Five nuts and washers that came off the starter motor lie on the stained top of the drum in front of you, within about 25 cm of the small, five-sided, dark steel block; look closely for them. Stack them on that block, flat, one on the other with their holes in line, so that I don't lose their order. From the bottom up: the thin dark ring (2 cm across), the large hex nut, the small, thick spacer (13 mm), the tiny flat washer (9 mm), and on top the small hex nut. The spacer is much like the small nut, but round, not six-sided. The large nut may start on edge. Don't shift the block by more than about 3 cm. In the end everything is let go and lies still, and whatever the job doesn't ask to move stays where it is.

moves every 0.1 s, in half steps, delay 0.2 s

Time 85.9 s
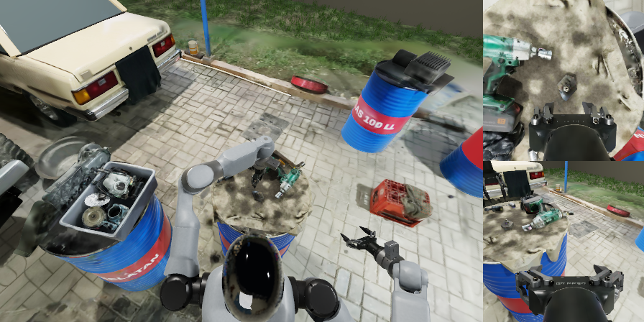C552 R630755349476558578595498531102e618721206 L527763412500600501446501416059e459670358

hold
hold
hold
hold
hold
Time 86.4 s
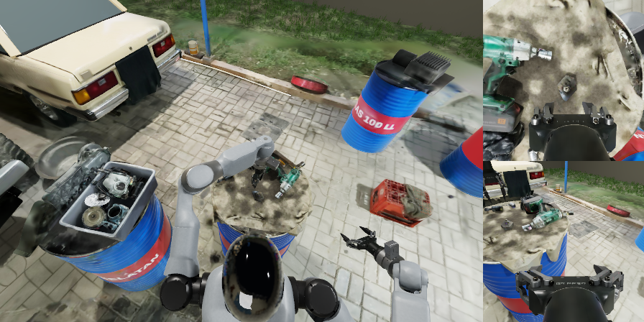C552 R630755349476558578595498531102e618721206 L528762412500600501446501416059e459670358

hold
hold
hold
hold
hold
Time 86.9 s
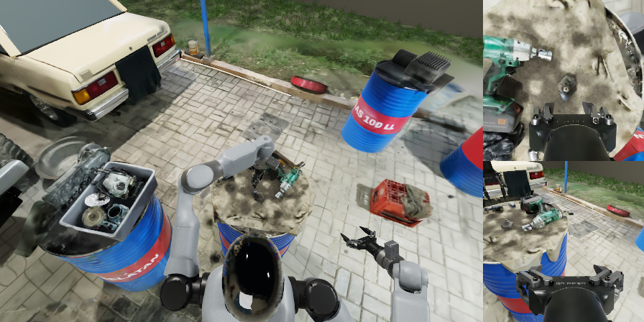C552 R630755349476558578595498531102e618721206 L528762412501600501446501416059e459670358

hold
hold
hold
hold
hold
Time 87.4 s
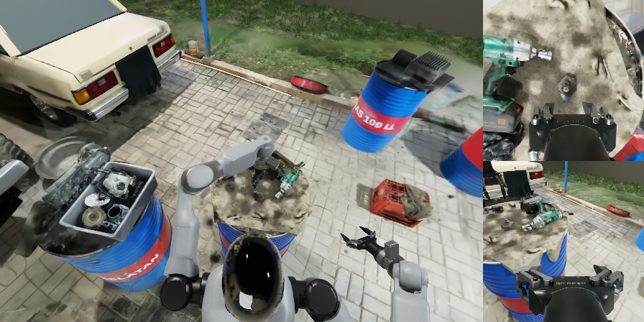C552 R630755349476558578595498531102e618721206 L528762412501600501446501416059e459670358

done
